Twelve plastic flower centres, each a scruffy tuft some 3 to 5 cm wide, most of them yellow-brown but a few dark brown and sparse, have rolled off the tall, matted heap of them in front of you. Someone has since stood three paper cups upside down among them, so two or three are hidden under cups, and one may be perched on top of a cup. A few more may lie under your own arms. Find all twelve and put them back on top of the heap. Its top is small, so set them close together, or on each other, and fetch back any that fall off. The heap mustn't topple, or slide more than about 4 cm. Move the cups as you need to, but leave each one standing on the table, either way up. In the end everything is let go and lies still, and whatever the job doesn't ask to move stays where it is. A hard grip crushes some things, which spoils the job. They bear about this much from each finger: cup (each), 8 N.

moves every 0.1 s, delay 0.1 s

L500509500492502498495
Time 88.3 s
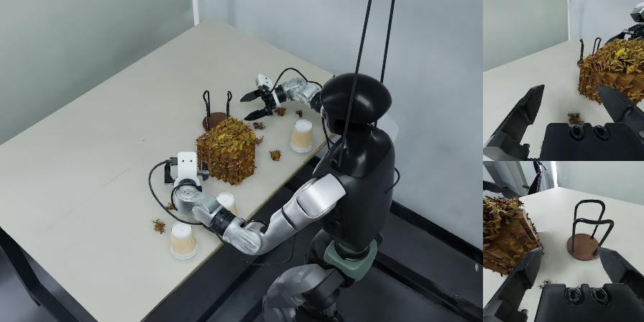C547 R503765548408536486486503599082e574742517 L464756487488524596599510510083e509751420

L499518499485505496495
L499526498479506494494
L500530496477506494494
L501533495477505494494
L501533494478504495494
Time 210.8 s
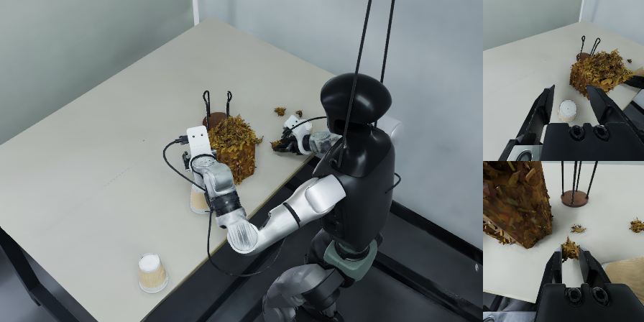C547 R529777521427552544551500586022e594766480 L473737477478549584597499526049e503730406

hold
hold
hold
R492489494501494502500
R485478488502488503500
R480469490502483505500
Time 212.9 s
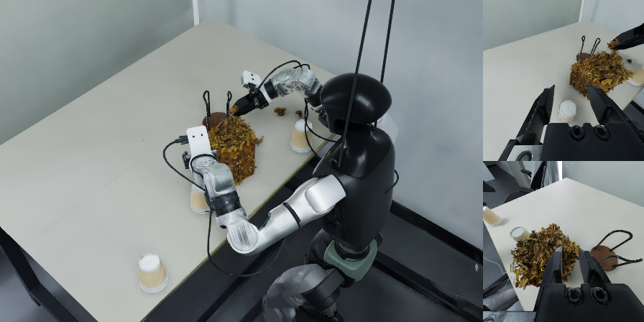C547 R496744522416553488487501599022e567739516 L473737477478549584597499526049e503730406

R493499499
R495499500
R497501502e503498503
R499503503e504499503
R500504502
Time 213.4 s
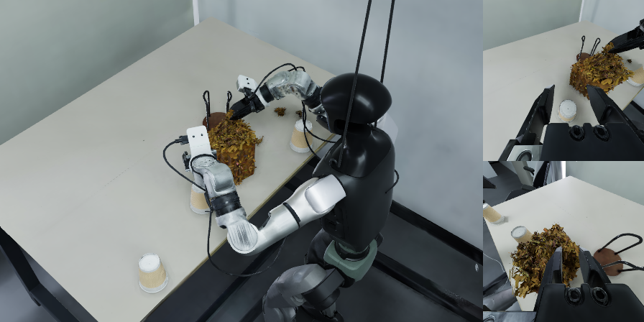C547 R494746520417553486484501599022e566739515 L473737477478549584597499526049e503730406

R500503502499501500514
R500502502500501499511
R501502503499501499507
R501500504
R501499504
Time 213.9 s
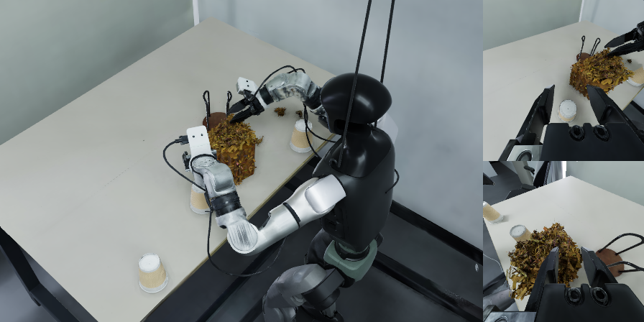C547 R494747519416553486484500599032e567739516 L473737477478549584597499526049e503730406

R501499504
R501499504
R501500504
R501499503
R500499503
hold
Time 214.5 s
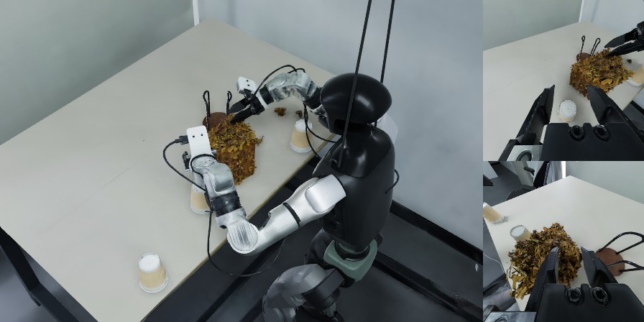C547 R494747520417553486484501599032e567739516 L473737477478549584597499526049e503730406

hold
hold
hold
R500494500
R500488500
R507484513500503500500
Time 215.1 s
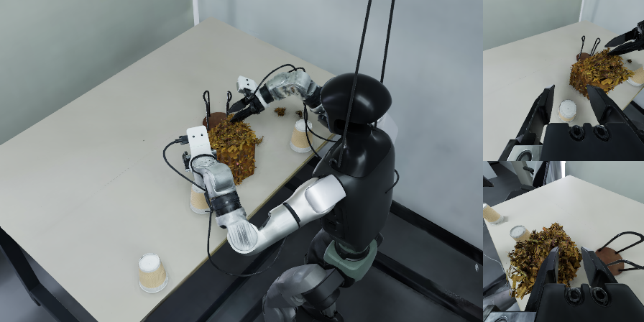C547 R494747520417554487485502599032e567739516 L473737477478549584597499526049e503730406

R512481525501506500500
R511486522500505500500
R512496520499504501507
R515505523499504501507
R519508531500506501500
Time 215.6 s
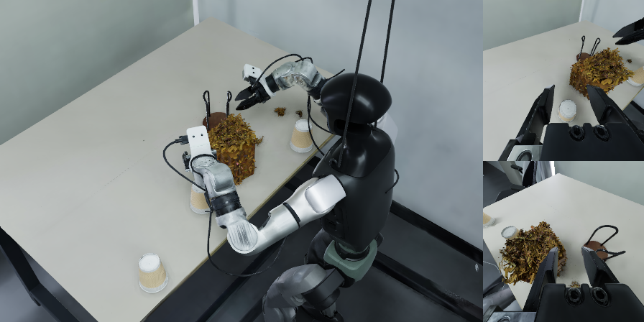C547 R500744530417556495495501600036e570735519 L473737477478549584597499526049e503730406

R512504522501504502500
R512505521501504502507
R515508524501504502507
R520512531501506501500
R513506522501504501500
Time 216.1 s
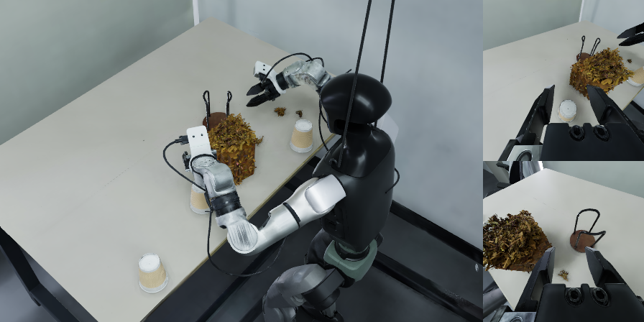C547 R508750542418557502503502600044e577737521 L473737477478549584597499526049e503730406

R513507521501505501507
R516510524501506501507
R521514530501507501500
R515507522501505501500
R515508521501505501500
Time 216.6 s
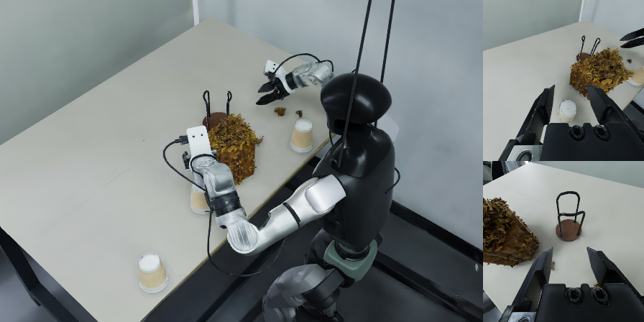C547 R516756553419558509513502599051e583739521 L473737477478549584597499526049e503730406

R518512522501506501500
R523517527501508500500
R516510520502506501500
R515512519502506501500
R517517520502507500500
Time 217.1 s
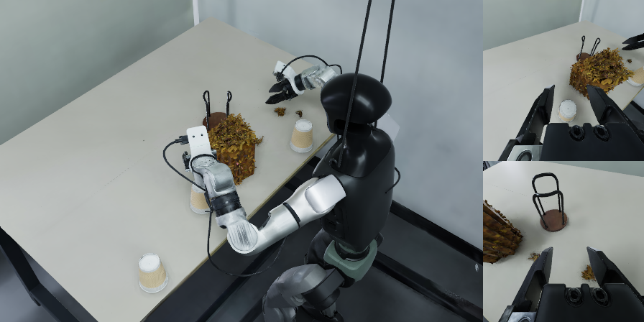C547 R524764561422560517523502597051e588741521 L473737477478549584597499526049e503730406

R520521522501508500500
R515515517501506500500
R510515512501504501500
R507515509501503501500
R506516507
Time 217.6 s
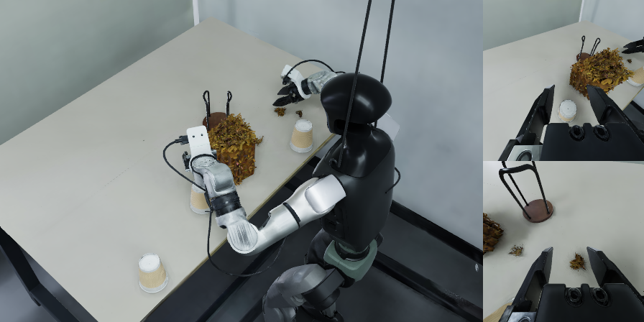C547 R531772568424561524532502595051e590743520 L473737477478549584597499526049e503730406

R505512506502502500500
R504510504
R502507503
R502506503501501501500
R501506503
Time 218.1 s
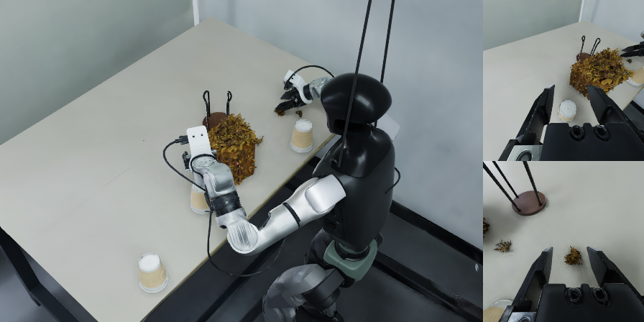C547 R534778570426561527535502594051e589745519 L473737477478549584597499526049e503730406

R501505503
R502506503
R499502501
R498499500
R497497500
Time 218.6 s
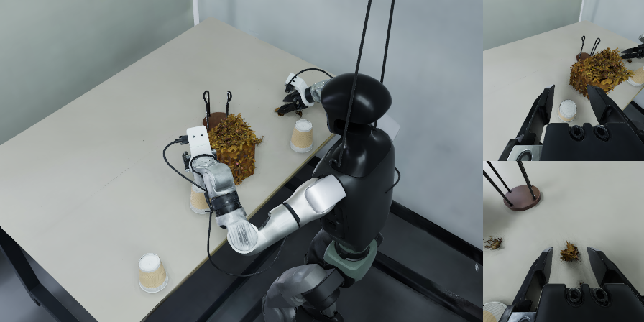C547 R535782571427562528537502593051e589745518 L473737477478549584597499526049e503730406

R497496500
R497497500
R497496499
R497496499
R497497499
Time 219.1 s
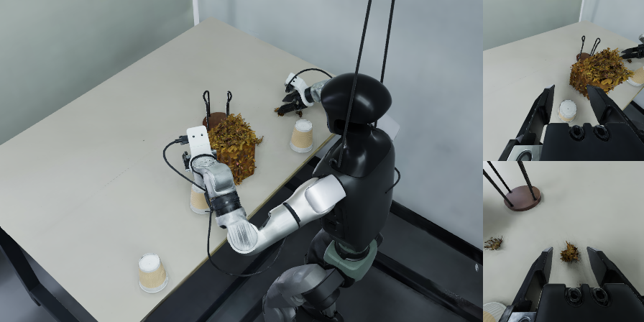C547 R535781571426561528537501593051e589745518 L473737477478549584597499526049e503730406

hold
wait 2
R500511501500501500495
R501522502500501500495
R502526503500501499494
R503522503500501499495
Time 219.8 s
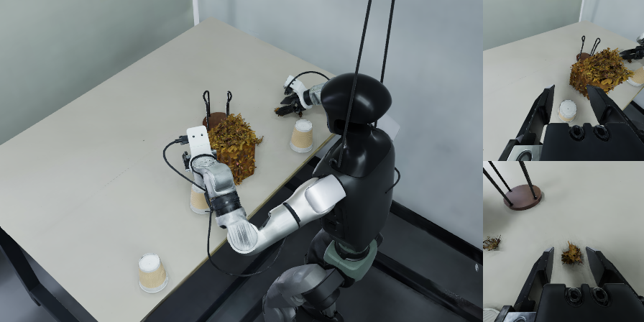C547 R534785571425560528537501593047e587746518 L473737477478549584597499526049e503730406

R503513501500500499494
R502507499500500499494
R502504499500500499494
R502504499499500499494
R502504499499500499494
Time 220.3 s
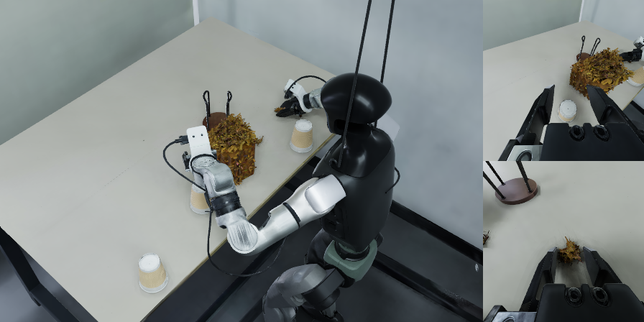C547 R534788572425559529537500593037e585745518 L473737477478549584597499526049e503730406

R502504498499500498494
R502504498499500498494
R501504498499500499494
R502504499499500499494
R502503499499500499494
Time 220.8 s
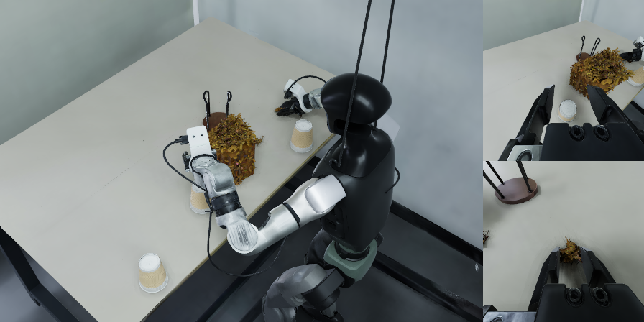C547 R534788572425559530537500593028e585745518 L473737477478549584597499526049e503730406

R501503498499500499494
R501503498499500499494
R501503499499500500494
R501503499499500500494
R501503499499500500494
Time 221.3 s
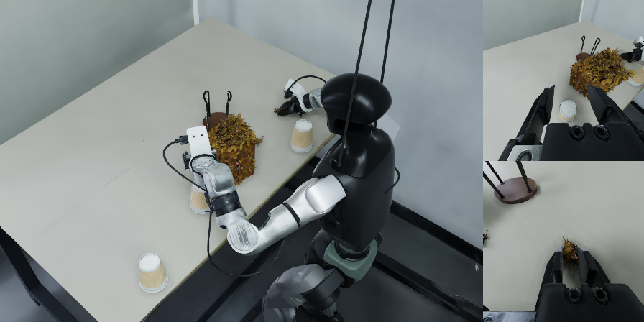C547 R534788572425560529537500593020e585745518 L473737477478549584597499526049e503730406

R500502499499500499495
R500502499499500499507
R500499499
R501495499
R500487499
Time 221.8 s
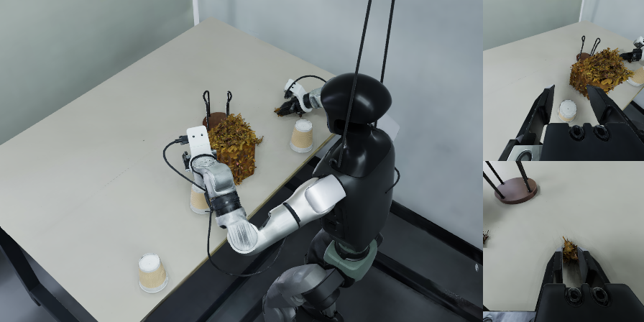C547 R534788572425560529536500593020e585745518 L473737477478549584597499526049e503730406

R500479500
R499469502
R496459505503500503500
R495465506504500504500
R496477506504500504500
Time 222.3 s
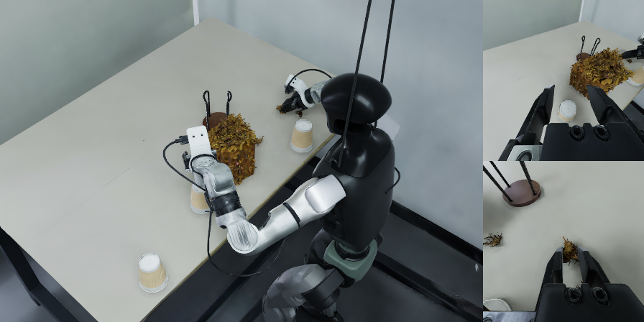C547 R536782570428564527536502593020e589745518 L473737477478549584597499526049e503730406

R496485506504500504500
R497486507504501503500
R497486507504501503500
R497487506504500503500
R497490505503500503500
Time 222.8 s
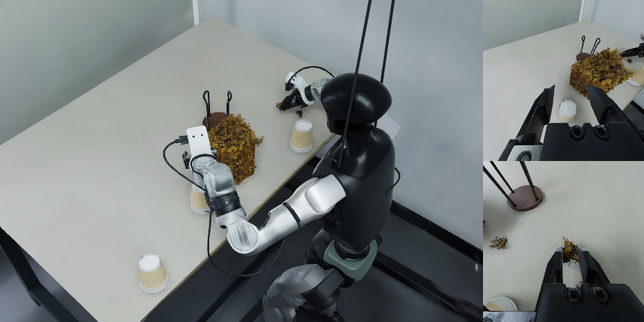C547 R535780571427563527536502593020e590744519 L473737477478549584597499526049e503730406

R497492504503500502500
R498495502
R499498501
hold
hold
